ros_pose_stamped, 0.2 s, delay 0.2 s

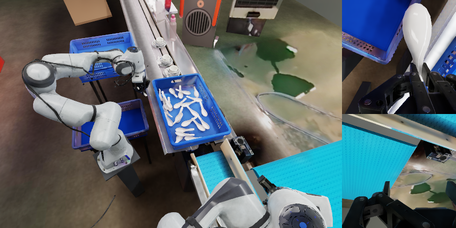R 354 -362 404, 52 0 -85, 0 100 0, 88. L 326 546 148, 1 -2 -100, 99 13 1, 13. Camera -19 -244 1051, 35 47 -81, 80 -59 0
right_pose: {position: {x: 0.3540, y: -0.3618, z: 0.4043}, orientation: {x: -0.001, y: 0.963, z: -0.002, w: 0.270}}
right_gripper: {position: 0.0884}
left_pose: {position: {x: 0.3258, y: 0.5459, z: 0.1476}, orientation: {x: 0.661, y: 0.750, z: -0.005, w: 0.012}}
left_gripper: {position: 0.0130}

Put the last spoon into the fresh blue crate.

left_pose: {position: {x: 0.3799, y: 0.5217, z: 0.1722}, orientation: {x: 0.668, y: 0.744, z: -0.011, w: -0.001}}
left_gripper: {position: 0.0005}
